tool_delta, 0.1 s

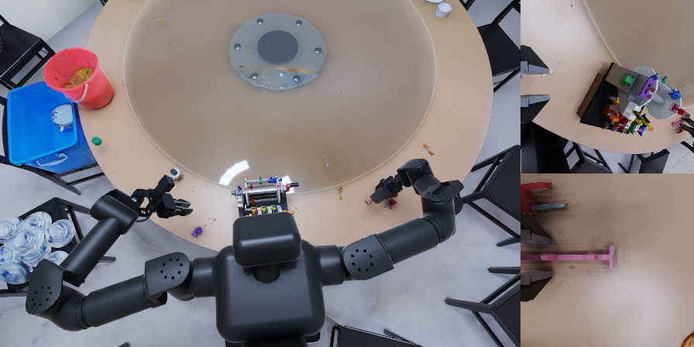R 557 1240 333, 0 100 0, -56 0 83, 31. L -307 1039 219, 64 77 5, 46 -32 -83, 24. Camera 1258, -2 94 33, 100 2 0

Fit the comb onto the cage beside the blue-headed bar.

R500500500500500500497 L500500500500500500499
